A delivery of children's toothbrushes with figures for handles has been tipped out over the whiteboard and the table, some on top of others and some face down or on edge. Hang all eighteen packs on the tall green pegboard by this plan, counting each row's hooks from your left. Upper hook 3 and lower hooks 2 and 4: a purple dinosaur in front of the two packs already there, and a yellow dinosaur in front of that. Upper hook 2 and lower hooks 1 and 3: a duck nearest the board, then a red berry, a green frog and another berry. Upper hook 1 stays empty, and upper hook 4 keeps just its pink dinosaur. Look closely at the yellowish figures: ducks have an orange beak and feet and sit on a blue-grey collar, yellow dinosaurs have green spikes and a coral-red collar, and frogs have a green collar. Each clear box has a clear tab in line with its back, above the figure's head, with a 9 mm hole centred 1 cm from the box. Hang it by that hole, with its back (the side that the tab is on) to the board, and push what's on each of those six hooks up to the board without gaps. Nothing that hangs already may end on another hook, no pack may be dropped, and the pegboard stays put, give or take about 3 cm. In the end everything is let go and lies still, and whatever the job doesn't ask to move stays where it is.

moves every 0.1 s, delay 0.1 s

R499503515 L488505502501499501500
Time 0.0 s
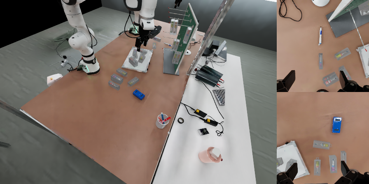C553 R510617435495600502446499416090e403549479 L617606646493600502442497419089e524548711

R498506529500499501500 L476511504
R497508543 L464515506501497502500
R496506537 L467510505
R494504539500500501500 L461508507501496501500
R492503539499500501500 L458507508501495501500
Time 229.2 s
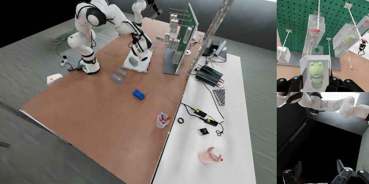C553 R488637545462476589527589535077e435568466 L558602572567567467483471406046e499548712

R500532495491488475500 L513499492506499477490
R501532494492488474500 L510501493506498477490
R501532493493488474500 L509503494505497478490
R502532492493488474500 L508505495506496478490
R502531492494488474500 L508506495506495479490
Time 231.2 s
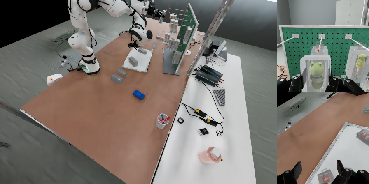C553 R492671530463572559591518536077e418555481 L572603572597518486485500401046e518552694

R497527489485489477500
R497527489483488479500 L499497502
R497527489482487480500 L499497502
R497526492483487483500 L499497502
R497523494484487486500 L499497502
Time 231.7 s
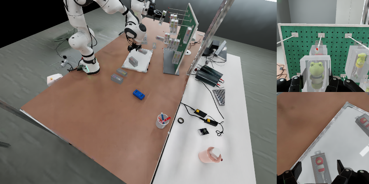C553 R493680525479589540590502543077e410551487 L572604571597519486486499401046e519552693

R497520496486488489500 L500497502
R498514499490492493500 L500497502
R498512501492493495500 L500497502
R499511502493493496500 L500497502
R499511502492493496500 L500497502
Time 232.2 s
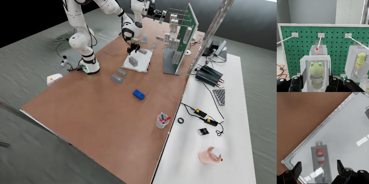C553 R492686522487596525585498553077e407550489 L572604571597519486485500401046e518552693

R499512504492492497500 L500497502
R499513505492492497500 L500498502
R499512507494494498500 L500498502
R500510508496496498500
R500509508498497499500
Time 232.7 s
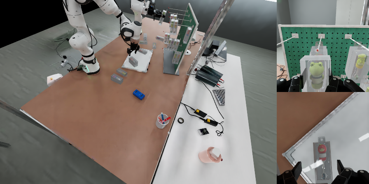C553 R492688521489598516581500559077e407550490 L572603572597518486486500401046e518552694

R501508507 L500502501
R501507507 L500502501
R501507507 L500503501
R501507508 L499503501
R501506507 L499502501
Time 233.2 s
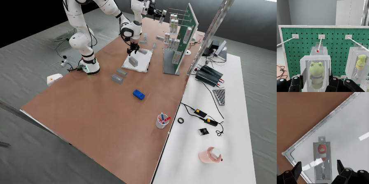C553 R492688521490599514580500560077e407550490 L572603572597518486486500401046e518552694

R501505504
R502503502
R502501500
R503499500
R503498499
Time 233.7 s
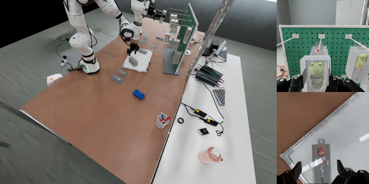C553 R491690523489598514579500561077e409551490 L572603572597518486485500401046e518552694

R503498499
R503498499
R501499499
hold
hold
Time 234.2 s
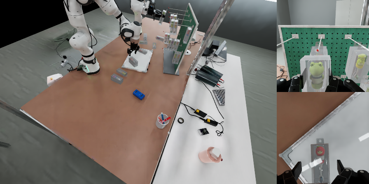C553 R492690523490599514579500561077e409551490 L572603572597518485485500401046e518552694

hold
L503501501
L505500501
L506501501
L506501500
L504501500
L504501500
L503502499
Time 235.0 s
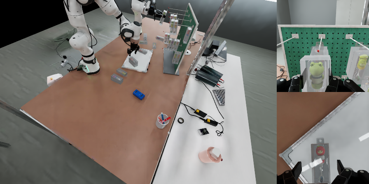C553 R492690523490598514580500560077e409551490 L574603572597518486485500401046e518552694

L503502499
L503502499
L503502499
L503502499
L503502499
L503501498
L503501498
L502501498
L502501498
L501501498
L501501497
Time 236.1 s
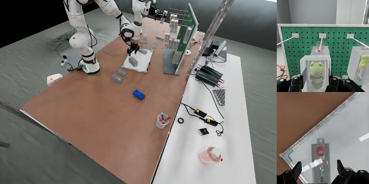C553 R492690523489598514580500561077e409551490 L575604572597518486486500401046e518552694

L501501497
L501501498
L501502498
L501503498
L500503498
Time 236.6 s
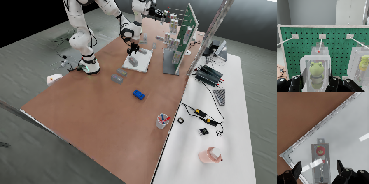C553 R492690523489598514580500561077e409551490 L576604572597518486485500401046e518552694

L500503498
L500503498
L501502498
L501502499
hold
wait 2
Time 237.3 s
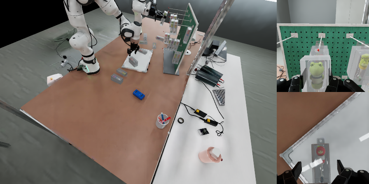C553 R492690523489598514580500561077e409551490 L576605572597518485485500401046e519552694

L500498499
L500498499
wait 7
L501501500
hold
L501501500
L501500500
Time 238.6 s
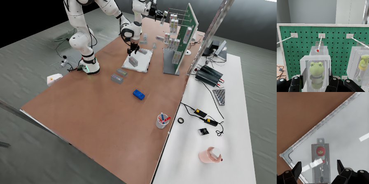C553 R492690523489598514580500561077e409551490 L576605572597518486485500401046e519552693

L502500500
hold
L502500500
L502500500
L503500500
L503500500
L503500500
L502500500
L502500499
L501501499
L501501499
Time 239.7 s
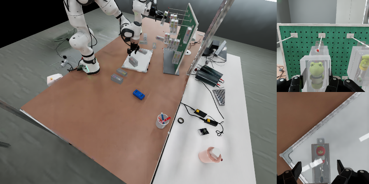C553 R492690523489598514579500561077e409551490 L577605572597518486486500401046e520552693

hold
L501501499
hold
L501501499
L501502499
L501502499
L501503498
L501503498
L502504498
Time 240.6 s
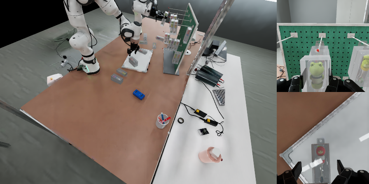C553 R492690523489598514579500561077e409551490 L578606572597518486486500401046e520552693

L503504498
L503505498
L504505498
L504504498
L505503498
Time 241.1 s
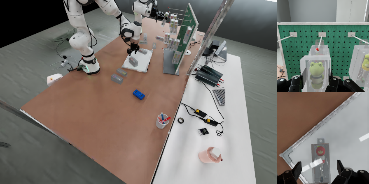C553 R492690523489598514579500561077e409551490 L580607571597518486486501401046e521553692

L505502497
L505501497
L503501497
L502501498
L500501498
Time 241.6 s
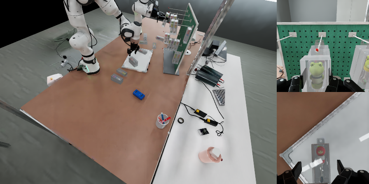C553 R492690523489598514579500561077e409551490 L582607571598518487486501401046e522553692

L500501498
L500501498
L500501498
hold
hold
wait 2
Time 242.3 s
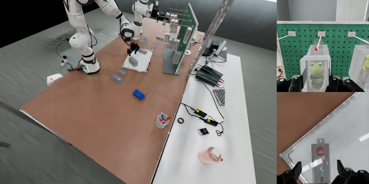C553 R492690523489598514579500561077e409551490 L582608571597518486485500401046e522553692

hold
R500507500496500497500 L512499499501500496490
R499514501492500494500 L525499498501500492490
R498521502489500491500 L537501497501500486490
R497527506488501489500 L543504497500499481490
R496537510492501492500 L530503500500498485490
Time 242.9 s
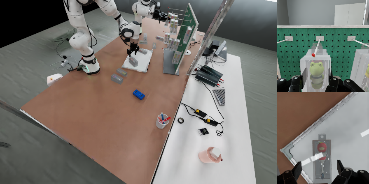C553 R492692521494600505578502562077e410551490 L589607569598510484484501401046e525554690

R497543511497502495500 L514503502500498491490
R499538510501502498500 L500499502500499496490
R502534507502503499500 L494497502500499499526
R503528507502503499500 L494497502500499499526
R503519508502502499500 L488497504500499499526
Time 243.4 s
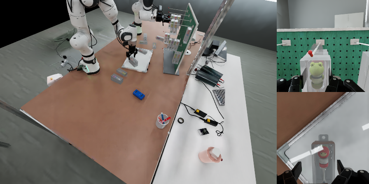C553 R490702521499600498578502563077e415553489 L596608568599500485485503401048e530557687

R503513510 L484497505500499499521
R504509510 L482498506500499500507
R505507510 L483500508
R505507510 L486501510
R505507509 L487502512
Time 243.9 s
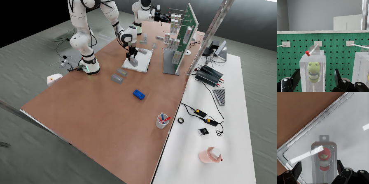C553 R490704521498600499578502563077e418554489 L591607567599498483483502401072e529557686

R504507508 L487503514501497501500
R503506506 L487503514501497501500
R502504503 L487503514
R501502501 L490503514
L493503514
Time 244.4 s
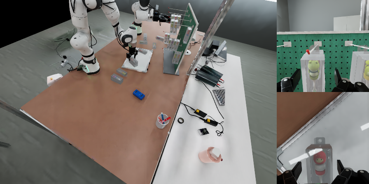C553 R491706524499600500579500562077e420555489 L587607567599498484484502401072e528557686

L495503514
R500498499 L496503514
R499498499 L496503513
R499498499 L497501511
R499498499499500500460 L497498509
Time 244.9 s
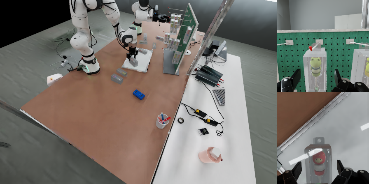C553 R492707524499600500579500561077e421556489 L586608569599499485485503401072e527557686

R499498499499500500460 L499496506
R499498499500500500460 L500496504
R499498499500500500460 L501498501
R498498499500500500460
R498499499500500500460 L502502498
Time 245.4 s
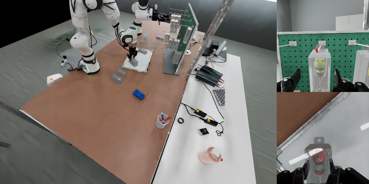C553 R492706524500600500579500561046e420555489 L585607571599499486486503401072e525556687

R498499499500500500460 L502503498
R498499499500500500460 L501503497
R498499499 L500502497
R498499499 L500502497
R498499499 L500501498
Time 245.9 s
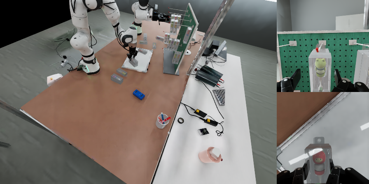C553 R492706524500600500579500561046e420555489 L586607571599499486486503401072e526556687

R498499499 L500501498
R498499499
R498499499
R498499499
R498499499
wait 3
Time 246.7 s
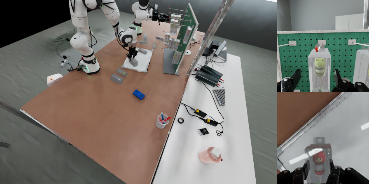C553 R491706523500600500579500561046e420555489 L586607571599499486486503401072e526556687

hold
hold
hold
hold
hold
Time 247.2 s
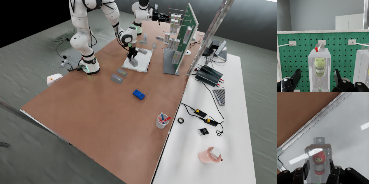C553 R491706523500600500579500561046e419555489 L586607571599499486486503401072e526556687

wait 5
R501485501 L494507503508501502500
R501470501 L487513506516502504500
R508459505499507497490 L481522514522503505500
R513453508498513493490 L477528522526505505500
R511463507498512494490 L482520523520504502500
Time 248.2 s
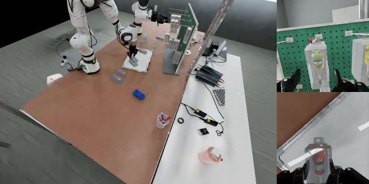C553 R493700525501600502581498559046e415553490 L583613570598506484483515403072e525555688

R515468512499515494490 L484518529519505501500
R518472517500517494490 L484517532519505500500
R520477519501517494490 L485515532518505500500
R526475525502518493490 L484516534519506499500
R531472528503518492490 L484517535520507499500
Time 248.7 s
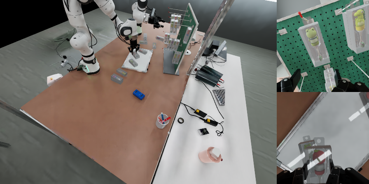C553 R499688529511599502589490544046e407550493 L577624574596516479475534410072e522553691

R531473527503517493490 L486516535519507499500
R534472527504517492490 L486517537519508499500
R536472527505518491490 L486517538519508499500
R533475524504516492490 L487514537517508498500
R534474525505517492490 L487515538518508497500
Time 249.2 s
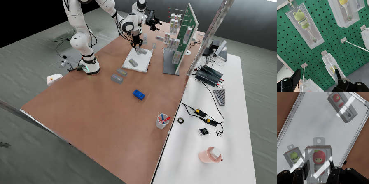C553 R508678537520598504595479524046e406550494 L570635581593525473463551422072e515550697

R535472527506518492490 L487516539519509497500
R532476525506516492490 L490513536517507497500
R534475526507516492490 L491514538518508497500
R535474527508518492490 L490515539519509497500
R531479523507515493490 L492511535516508497500
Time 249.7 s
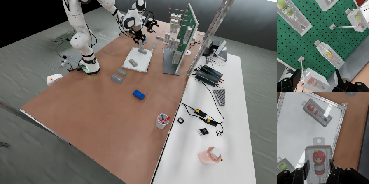C553 R517668545531595507595469503046e406550494 L564645588589532467454566440072e508549702

R533478524508517493490 L491512537517509497500
R535476525510518492490 L489513538519510496500
R531482521508515493490 L492508534515508496500
R533480522509516493490 L490510536516508496500
R535479524511518492490 L488512537518510496500
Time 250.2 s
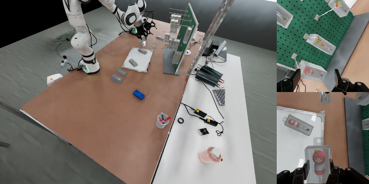C553 R525658551541591508590461482046e406550495 L559655595584540463447576462072e503548706

R538474526513521491490 L485516539521512495500
R539472527514522490490 L484517542523513495500
R538472527514522490490 L484517542523513495500
R538472526514522490490 L485516542523513495500
R537472525515521489490 L486514541523513495500
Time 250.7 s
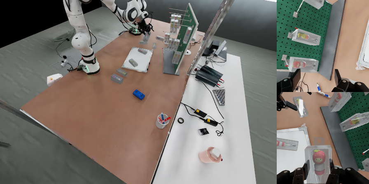C553 R534646558554583508577455454046e406550495 L551666604577550461444582493072e499548710

R537472524515521489490 L486514540523513495500
R536473523515521488490 L487513540523513495500
R536473522515521488490 L487513539523513495500
R535473520515521488490 L487513538523513495500
R534473519515521487490 L487512538522513495500
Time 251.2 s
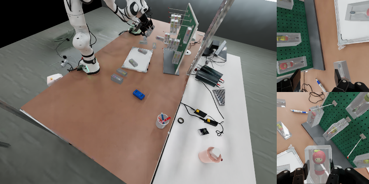C553 R542633564568573506554455429046e408551496 L543676614572560464448580529072e496548713

R534473516514521487490 L487512537522513496500
R533472516514520486490 L488511537523512497500
R533472515514520485490 L489511536523512497500
R533472515515519484490 L489510535523513498500
R533472514516518484490 L489511534522513498500
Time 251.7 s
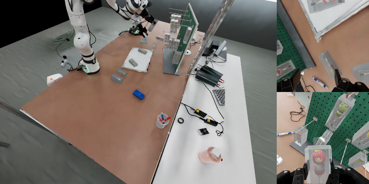C553 R548620568580559500528462412046e409551498 L536684623567569472456567560072e495548715

R533472514516517483490 L488512534522514499500
R534473513516516483490 L488512534522514500500
R534473512517516482490 L488514533523514501500
R534475512518515481490 L489514532523514502500
R534476512518513481490 L488516532523514503500
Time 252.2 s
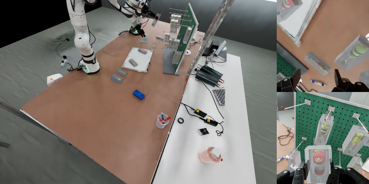C553 R554608570590543492503477403046e411552500 L529690632562576481469546584072e496548716

R535481511519511480490 L488518531522515505500
R535485510518509481490 L488519530521514506500
R531492509514507485490 L492516525516510505500
R529500509509504490490 L494515523515509505500
R528504509505502494490 L494514521513509505500
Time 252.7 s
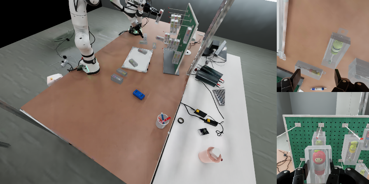C553 R561601570595527487488496401046e414554502 L525695639556582490484523596072e498547716

R527505508503501495490 L495514520513509505500
R526505507503501496490 L496512519511507504500
R522505508502501496490 L497512517510508504500
R519504509502500496490 L498512516510508505500
R517503509502500496490 L499512515510509505500
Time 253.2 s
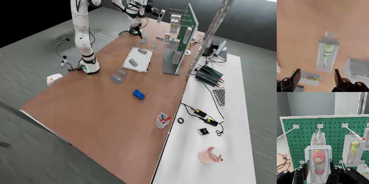C553 R565601570596526486486499401046e417556503 L523699642552586494495510599072e500547713

R515503509502500496490 L501512515510509505500
R515503509502500496490 L501509514508506504500
R515503509502500496490 L501507513505504503500
R514504508501500497490 L501504511503502502500
R511504506 L502503510
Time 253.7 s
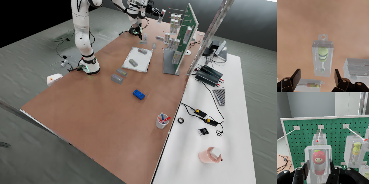C553 R566601571596524487486500401046e419557503 L523702643547588497503502600072e502547711

R506502504 L502502510
R502499501 L503502510
R499497499 L502501509
R497497497 L501500507
R497498497 L500498503
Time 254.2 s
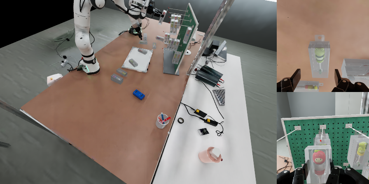C553 R570603573596523487486501401046e422559505 L523703645546589498504500600072e503547711

R496499497 L500497501
R496499497 L501497499
R496499497 L502496499
R496499497 L503496499
R496499497 L503496499
